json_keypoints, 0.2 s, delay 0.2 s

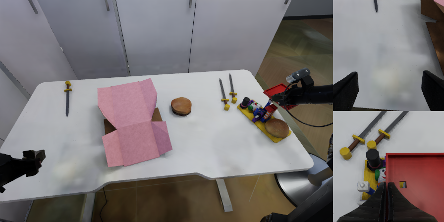R 431 -468 136, 64 28 -71, 40 -92 -1, 2. L 197 325 216, 71 9 -70, 12 -99 -1, 70. Camera -15 -10 607, 65 -5 -76, -7 -100 0
{"right": {"points": [353.5, -502.3, 221.3, 426.3, -458.1, 136.1, 435.1, -478.5, 135.9]}, "left": {"points": [112.1, 313.9, 300.3, 202.2, 280.3, 215.8, 191.5, 369.1, 216.3]}}

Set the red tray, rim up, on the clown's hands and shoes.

{"right": {"points": [344.1, -462.0, 218.6, 415.4, -419.7, 131.3, 423.4, -438.0, 131.2]}, "left": {"points": [112.1, 314.0, 300.2, 202.1, 280.0, 215.5, 191.4, 369.5, 216.2]}}
